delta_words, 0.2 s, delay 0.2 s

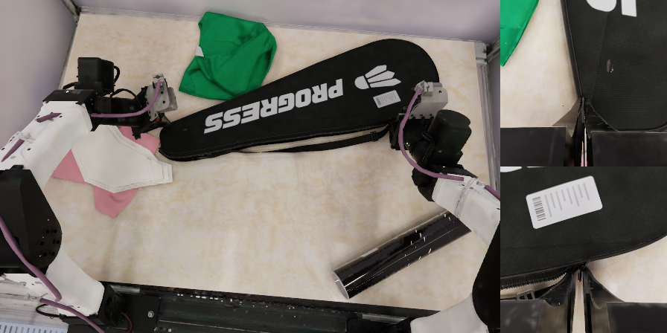R 363 744 302, -3 56 82, 100 1 3, 5. L -199 725 301, 70 67 23, 26 6 -96, 0. Camera 771, 0 97 25, 100 0 0

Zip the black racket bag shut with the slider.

R left 2 down 1 away 2 tipright 1 close 5 L left 4 down 13 near 11 tipnear 3 tipleft 1
